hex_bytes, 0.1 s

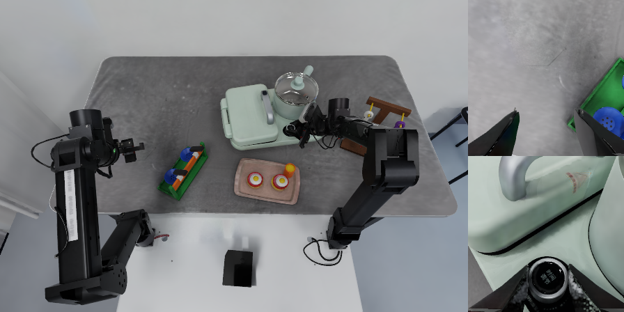R 200 785 552, -69 61 39, 49 -1 87, 33. L -330 639 363, -10 86 49, 98 -1 21, 46. Camera 860, -1 87 49, 100 1 0

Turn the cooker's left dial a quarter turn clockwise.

800800800800800800FFF8008008008008008007A9
